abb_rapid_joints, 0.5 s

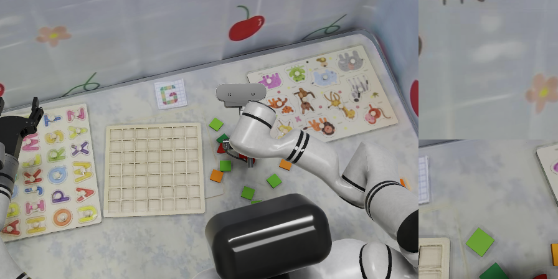R joints 48 121 -109 -79 -162 -96 240, 373 -104 33, 25 -6 -97, -23 -97 0, 24. L joints -11 -118 50 87 112 56 -121, 513 327 221, 93 -26 -27, -27 -96 -1, 64. Camera -47 97 1212, 36 -11 -93, -28 -96 0
T_ROB_R: MoveAbsJ [47.7,121.3,-108.6,-78.6,-162.2,-96.1,240.0], vmax, fine, tool0;
T_ROB_R: g_MoveTo 23.6;
T_ROB_L: MoveAbsJ [-11.4,-117.9,50.1,87.2,112.4,56.0,-120.9], vmax, fine, tool0;
T_ROB_L: g_MoveTo 64.2;

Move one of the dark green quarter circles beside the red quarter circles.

T_ROB_R: MoveAbsJ [50.7,124.6,-110.8,-77.8,-164.2,-102.6,265.2], vmax, fine, tool0;
T_ROB_R: g_MoveTo 19.6;
